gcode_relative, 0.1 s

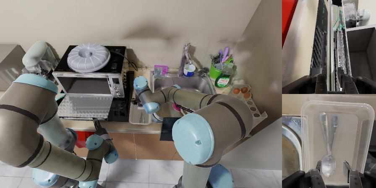R 458 -29 239, 21 0 -98, -3 100 0, 45. L 339 282 219, 81 54 -22, 26 0 97, 24. Camera -126 -48 1101, 62 2 -78, 3 -100 0

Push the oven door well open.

T1 G91 G1 X0.0 Y0.0 Z0.0 A0.0 B0.0 C0.0 S44.1
T2 G91 G1 X-3.7 Y-1.1 Z-4.7 A0.2 B0.2 C-0.2 S24.6
